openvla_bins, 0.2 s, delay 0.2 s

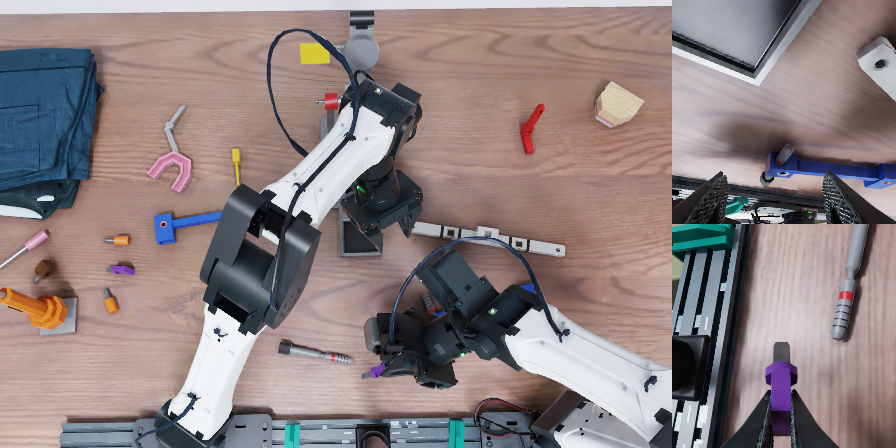R 74 209 809, -65 52 56, -11 -79 61, 8. L 84 21 854, 25 69 68, 85 -49 18, 45. Camera 891, 0 -33 -94

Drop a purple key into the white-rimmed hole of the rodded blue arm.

133 123 127 100 160 159 3 128 128 128 128 128 128 130
